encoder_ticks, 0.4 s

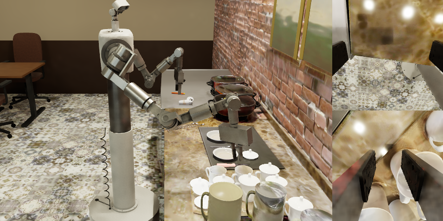R joints 145 -53 -103 -59 33 102 -47, 574 -619 134, 16 -6 -99, 58 -80 14, 29. L joints -118 -89 106 -107 -12 135 -22, 472 415 187, -3 0 -100, 0 -100 0, 94. Torso joints 371. Base. Head -25 49. Camera -24 -2005 922, 15 93 -34, 99 -16 0
3697,1447,872,1382,2421,3211,1514,29,705,1039,3251,832,1908,3581,1800,94,371,0,0,2048,1763,2601

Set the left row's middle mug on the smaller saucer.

3712,1482,842,1418,2432,3231,1412,27,705,1039,3251,832,1908,3581,1800,94,371,0,0,2047,1765,2601
